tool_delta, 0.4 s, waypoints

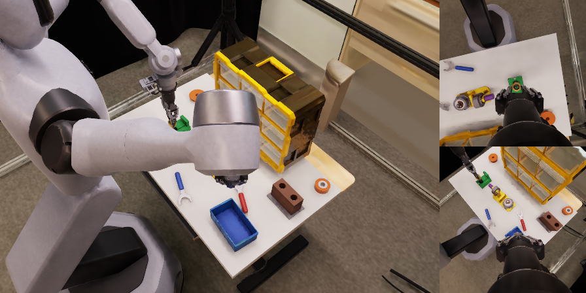R 31 957 613, 1 97 26, 100 0 -5, 0. L -188 1063 976, -1 100 -1, -46 1 89, 33. Camera 1128, 0 78 63, 100 0 0

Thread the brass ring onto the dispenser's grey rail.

R500500500500500500500 L500501511500500500467
